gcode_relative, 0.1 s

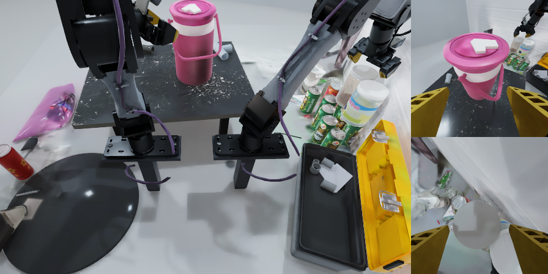R 285 -606 290, 22 -39 -89, -87 -50 0, 93. L 287 85 428, 53 -75 -40, -82 -57 -1, 93. Camera -409 2 749, 64 -4 -76, -4 -100 2

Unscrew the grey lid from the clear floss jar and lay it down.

T1 G91 G1 X0.5 Y-0.1 Z0.0 A0.1 B-0.2 C0.1 S93.0
